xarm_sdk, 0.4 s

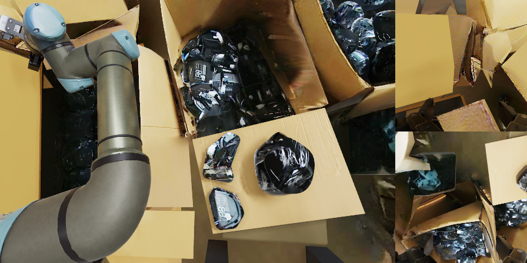R 378 -285 610, 48 1 -88, 2 100 2, 87. L 800 817 293, 19 75 -63, 97 -23 2, 88. Camera 454 196 847, 12 12 -99, 1 -99 -12
right.set_servo_cartesian([377.9, -285.3, 609.6, 178.7, 28.6, 178.3])
right.set_gripper_position(844)
left.set_servo_cartesian([800.4, 817.0, 293.5, 177.8, -50.8, 78.6])
left.set_gripper_position(850)

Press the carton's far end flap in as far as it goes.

left.set_servo_cartesian([743.1, 814.4, 291.3, 191.1, -36.9, 67.1])
